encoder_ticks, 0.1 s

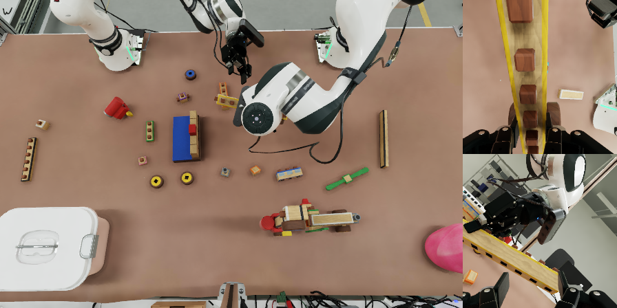R joints 83 33 7 -116 -97 82 102, 284 35 242, 99 2 10, -6 -68 73, 64. L joints -21 36 -23 -84 3 84 65, 396 159 192, -52 24 -82, -77 28 58, 32. Camera 830 28 933, -35 -2 -94, 0 100 -2
2992,2420,2130,731,945,2980,3209,64,1805,2456,1781,1089,2082,3003,2790,32

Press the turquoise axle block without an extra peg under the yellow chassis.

2979,2328,2132,600,946,2992,3255,64,1770,2420,1803,1029,2158,3055,2721,0
